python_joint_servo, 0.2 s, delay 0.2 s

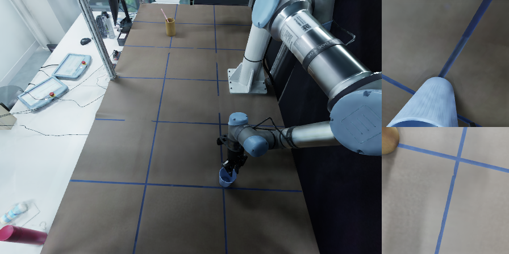R joints 86 -98 100 -90 132 -7, 437 -808 188, -3 -5 -100, 21 -98 4, 88. L joints -24 -46 -116 -130 -104 -8, 171 748 90, -7 35 -93, -87 -48 -12, 33. Camera 372 1118 1010, 2 -57 -82, -100 -3 1
right.servo_j([1.503, -1.711, 1.738, -1.564, 2.296, -0.129])
right.gripper.move(0.088)
left.servo_j([-0.419, -0.800, -2.026, -2.266, -1.813, -0.139])
left.gripper.move(0.033)

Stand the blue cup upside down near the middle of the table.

right.servo_j([1.493, -1.723, 1.757, -1.540, 2.299, -0.124])
left.servo_j([-0.418, -0.800, -2.026, -2.268, -1.812, -0.140])
left.gripper.move(0.000)
